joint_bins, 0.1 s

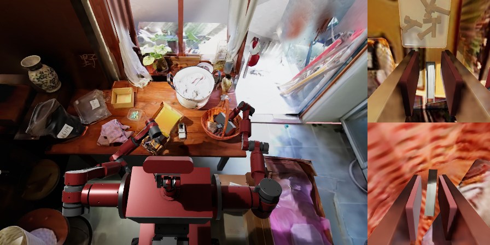R joints 157 -78 -90 -13 35 112 -128, 532 -285 24, -38 55 -74, 85 52 -6, 16. L joints -116 -100 144 -99 -16 117 -24, 444 133 58, 5 -5 -100, -59 -80 1, 20. Camera -160 -45 1350, 51 0 -86, 1 -100 1

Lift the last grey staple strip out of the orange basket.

128 128 128 128 128 128 128 42 128 128 128 127 128 128 128 54
